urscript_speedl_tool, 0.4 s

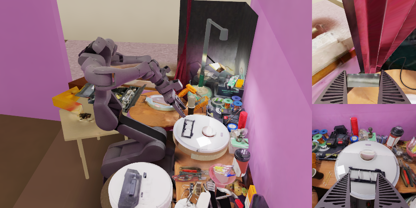R 166 973 1341, 59 80 -7, -11 0 -99, 73. L 131 1303 2203, 46 82 34, 59 1 -81, 94. Camera 1370, 0 56 83, 100 0 0

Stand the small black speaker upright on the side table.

speedl(in_tool([0.000, 0.000, 0.000, 0.00, 0.00, 0.00]), a=5) # right
rq_move(98) # right
speedl(in_tool([0.014, 0.016, -0.133, -0.04, 0.00, 0.05]), a=5) # left
rq_move(101) # left
